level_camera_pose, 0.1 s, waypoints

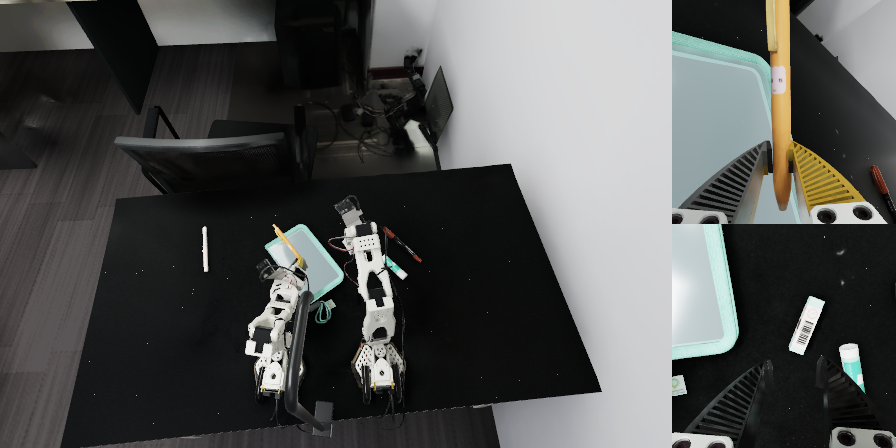R 43 850 429, -4 97 25, 86 -9 50, 25. L -103 892 410, 17 38 91, 69 -70 16, 9. Camera 976, -2 87 49, 100 2 0
R511713357496597525586491550025 L474723353517538591569430516009

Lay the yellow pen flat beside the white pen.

R514716360495597523587492549024 L466724353508547588576440525000
